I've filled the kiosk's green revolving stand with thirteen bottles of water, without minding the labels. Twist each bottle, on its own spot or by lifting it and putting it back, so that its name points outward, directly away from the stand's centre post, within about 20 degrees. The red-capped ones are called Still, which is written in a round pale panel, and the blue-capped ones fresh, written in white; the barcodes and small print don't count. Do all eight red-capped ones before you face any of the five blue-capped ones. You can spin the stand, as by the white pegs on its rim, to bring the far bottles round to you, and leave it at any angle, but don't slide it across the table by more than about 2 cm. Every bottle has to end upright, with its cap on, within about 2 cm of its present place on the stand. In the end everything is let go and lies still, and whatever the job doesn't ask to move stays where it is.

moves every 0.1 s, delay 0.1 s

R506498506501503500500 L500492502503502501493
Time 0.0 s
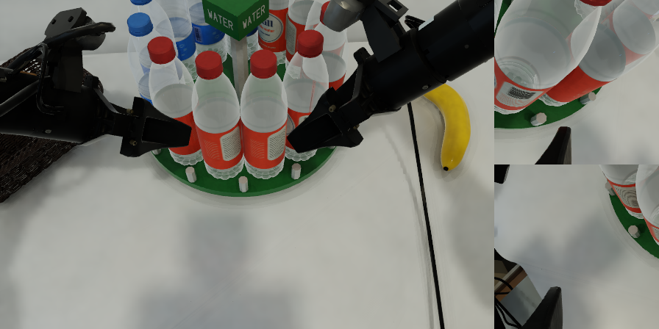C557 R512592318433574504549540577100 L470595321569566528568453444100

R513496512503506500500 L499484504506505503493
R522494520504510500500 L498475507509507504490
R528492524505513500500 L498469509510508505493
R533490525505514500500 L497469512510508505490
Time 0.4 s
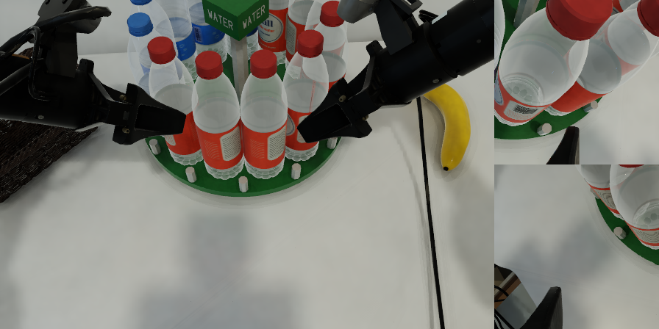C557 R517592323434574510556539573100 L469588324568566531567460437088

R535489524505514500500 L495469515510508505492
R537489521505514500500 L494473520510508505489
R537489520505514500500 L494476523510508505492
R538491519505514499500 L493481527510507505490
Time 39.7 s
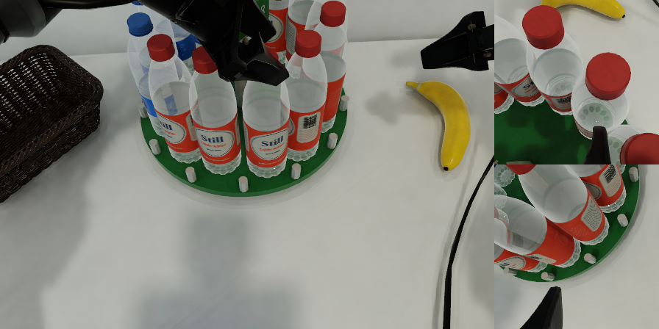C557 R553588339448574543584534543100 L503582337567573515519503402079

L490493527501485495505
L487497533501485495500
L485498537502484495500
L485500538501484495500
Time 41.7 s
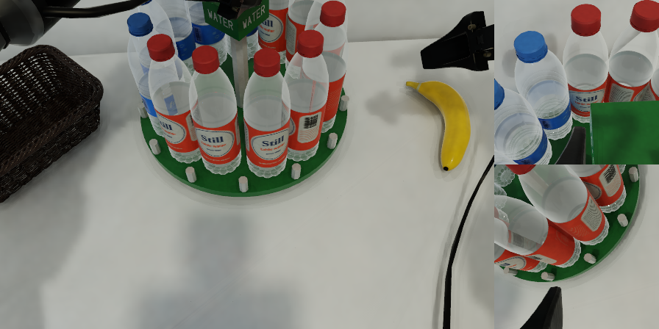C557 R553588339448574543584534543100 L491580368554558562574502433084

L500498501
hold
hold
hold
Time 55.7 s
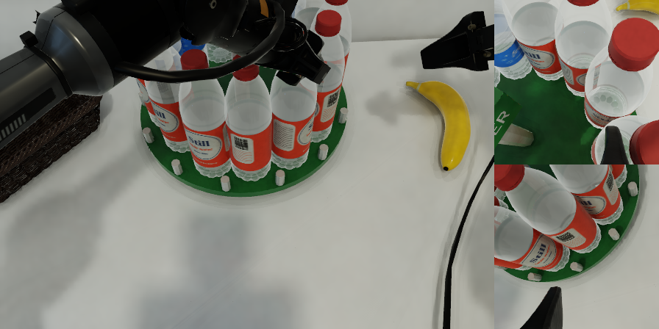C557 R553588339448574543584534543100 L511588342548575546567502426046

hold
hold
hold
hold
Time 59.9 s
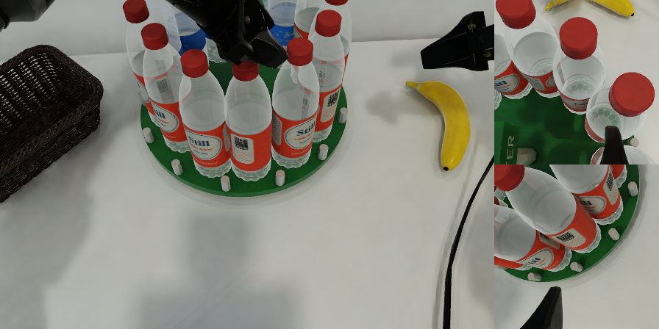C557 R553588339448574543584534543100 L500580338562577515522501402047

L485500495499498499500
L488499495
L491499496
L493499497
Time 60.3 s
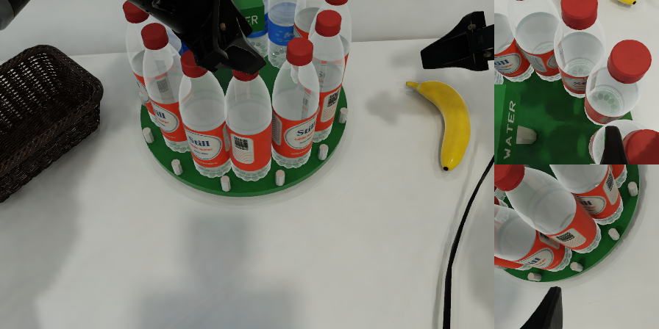C557 R553588339448574543584534543100 L496581336561578516524501403047

L493498498500499499500
L494498498
L494498498499499499500
L494499498499498500500
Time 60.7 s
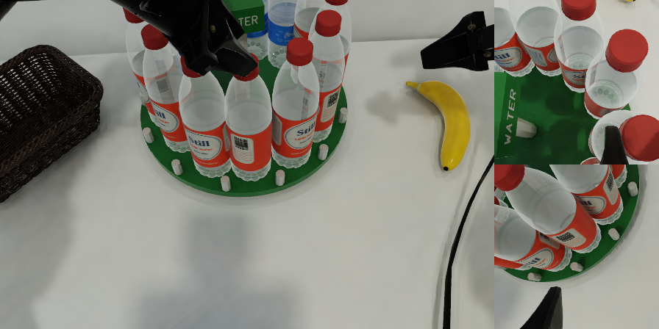C557 R553588339448574543584534543100 L494580335561578516525501403047

L496500499
L497500499
L498501500
L498501500
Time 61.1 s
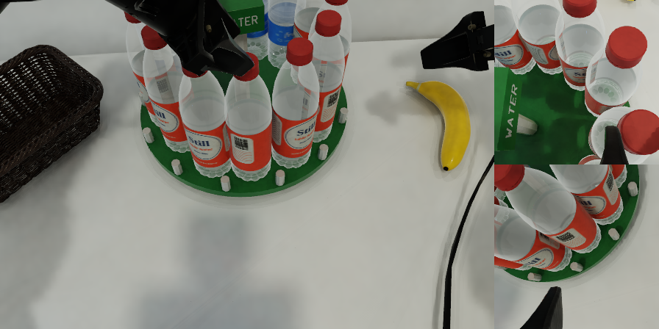C557 R553588339448574543584534543100 L493580335561578517526501403047

L498501500
L498501500
L498501500
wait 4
L505509499500504501500
L509517500499508502500
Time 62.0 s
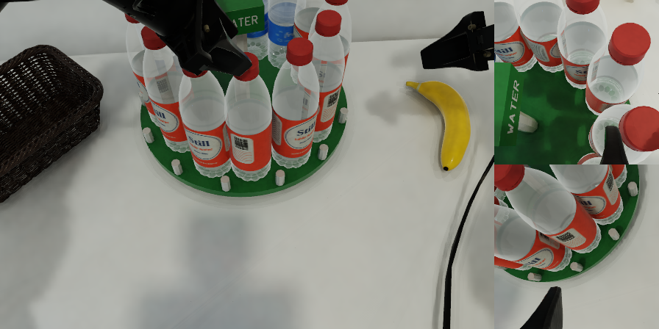C557 R553588339448574543584534543100 L493580335560578517526501403047

L510521501499510502500
L510522501499510502500
L508517499499508501500
L507512498499506501500
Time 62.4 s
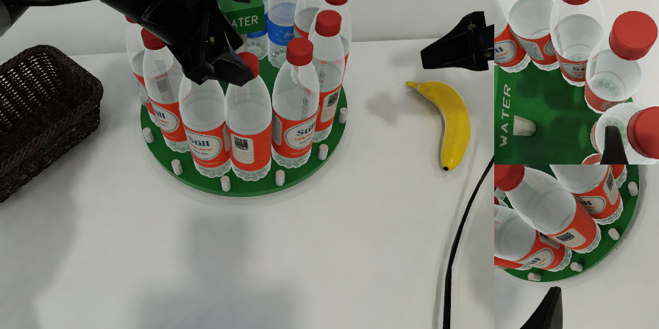C557 R553588339448574543584534543100 L494586336559580512518501402047

L506508498499504500474
L505505498499503500474
L505505498499502500486
L505504499499502500491
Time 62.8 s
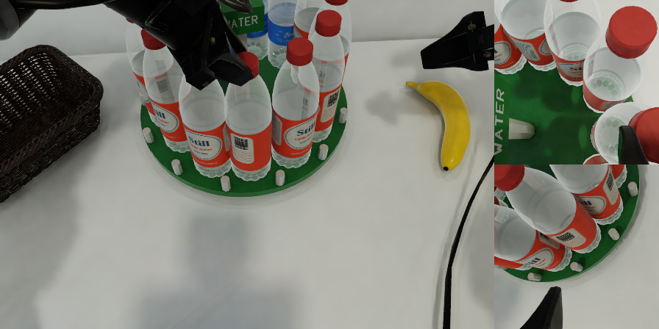C557 R553588339448574543584534543100 L494587336559580511516502401030

L505504499499502500491
L505504499499502500491
L508491502500497497490
L512478505501492495490
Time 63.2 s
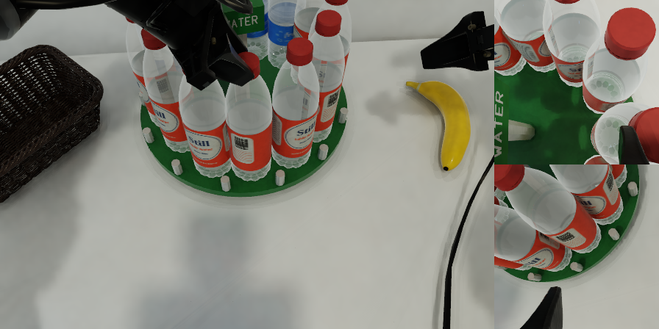C557 R553588339448574543584534543100 L495587336559580511515502401030

L511475506501484495490
L509473506502478495490
L506473508504474495490
L504473510506472494490
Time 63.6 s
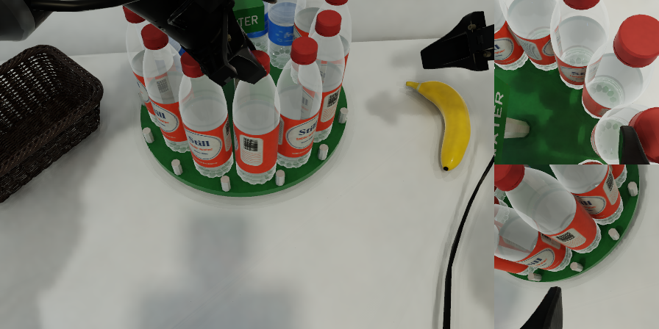C557 R553588339448574543584534543100 L498586336556581517532498405030

L502473510508471494490
L500472511509471493490
L499471512510472493490
L498471513510473493490
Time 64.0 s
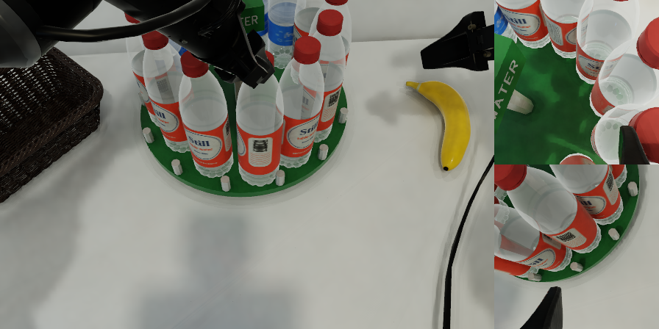C557 R553588339448574543584534543100 L498586336548582532558498418030

L498471513510473494490
L497471513510473494490
L497471513511473494490
L496471513511474494490
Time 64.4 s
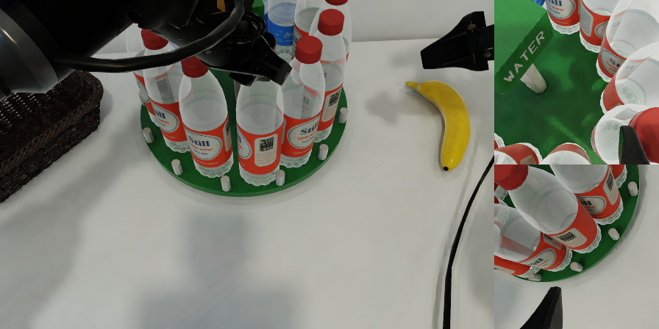C557 R553588339448574543584534543100 L498586337536582544578500438030

L495472512511474494490
L495472512510475494490
L495472513510474495490
L495473513510474496490
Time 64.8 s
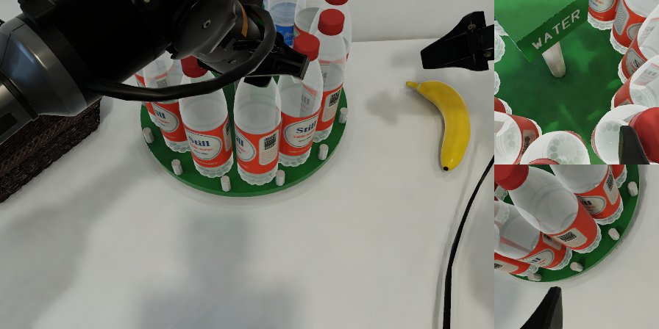C557 R553588339448574543584534543100 L497586337521582554592501462030

L494473513510474496490
L493473513510474496490
L493474512509483496490
L494474511509491496490
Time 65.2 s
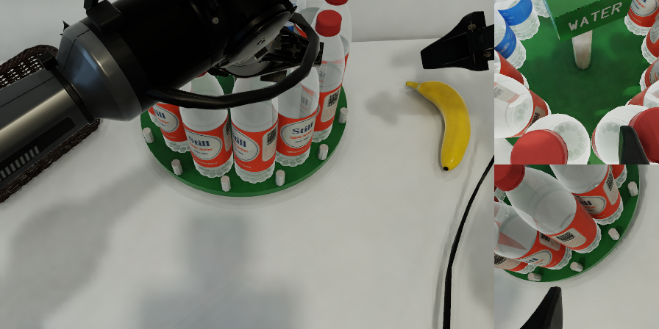C557 R553588339448574543584534543100 L496586338504581558599503488030

L496481510509494496490
L496488510509492496490
L497488510509493497490
L496493508506495497518
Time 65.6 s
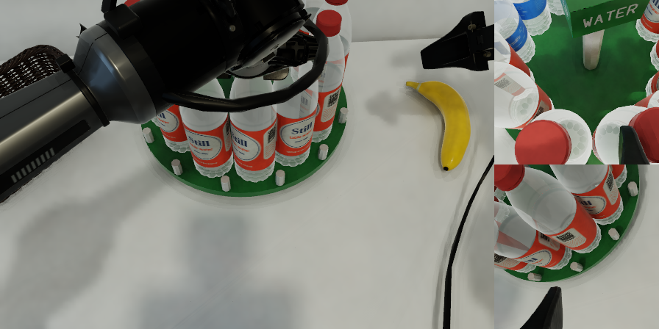C557 R553588339448574543584534543100 L496586338501580560600502495030

L496497505504497498518
L496500504503498499512
L496500503
L496498503503499499500
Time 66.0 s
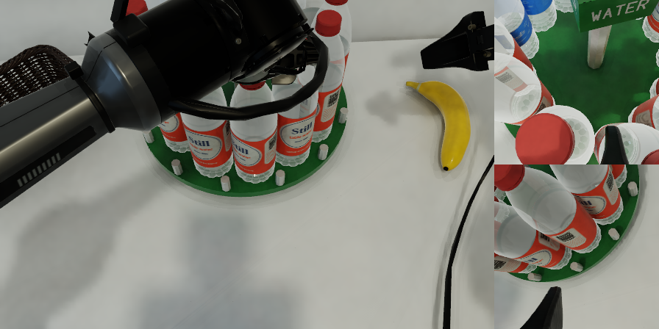C557 R553588339448574543584534543100 L495589338500580560600503497046

L498495501503505498500
L500491499504510498500
L501489498504513498500
L501489500504516498500
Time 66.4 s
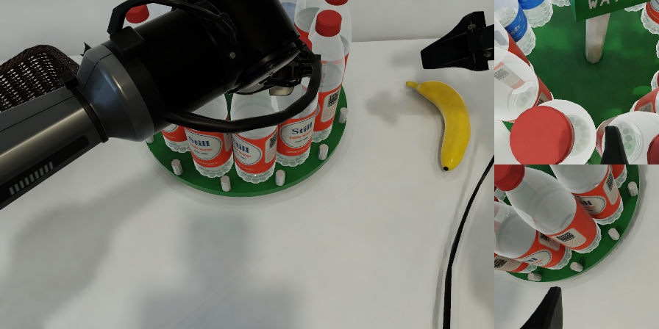C557 R553588339448574543584534543100 L496591336504580559599503489047

L499489502503518498500
L499489504503520498500
L499488504504521498500
L500488504504522497500
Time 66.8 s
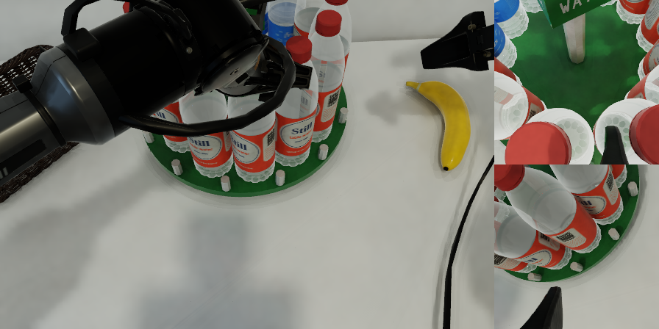C557 R553588339448574543584534543100 L495591335516581556595502469047

L500488503504522497500
L500488503504522497500
L500488503504522498500
L500488503504522498500
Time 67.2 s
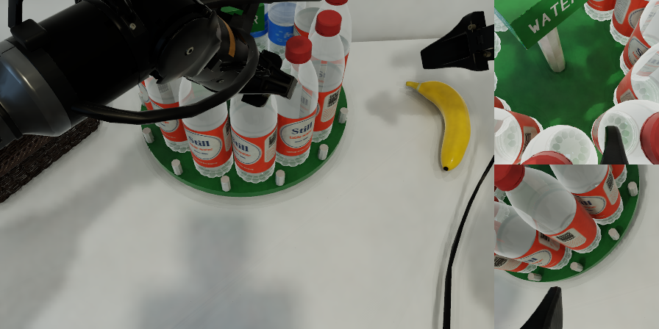C557 R553588339448574543584534543100 L496591335530582549584501446047

L500488503504521498500
L499488503504514498500
L499488504505507497500
L498488505505502497500
